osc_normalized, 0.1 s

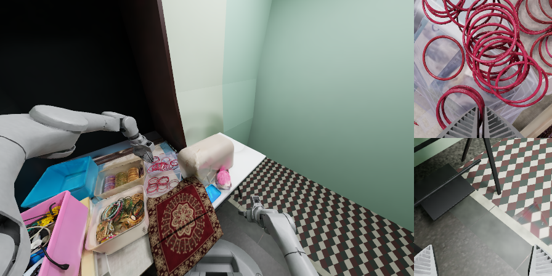R 430 -236 -200, 48 -2 -88, 0 -100 2, 119. L 634 436 71, 17 -5 -98, -94 29 -18, 5. Base. Camera 48 26 651, 84 2 -55, 1 -100 -2

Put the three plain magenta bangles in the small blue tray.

[0.000, 0.000, 0.000, 0.000, 0.000, 0.000, -0.98, 0.004, 0.001, 0.038, -0.004, -0.001, -0.003, 0.98, 0.000, 0.000, 0.000]
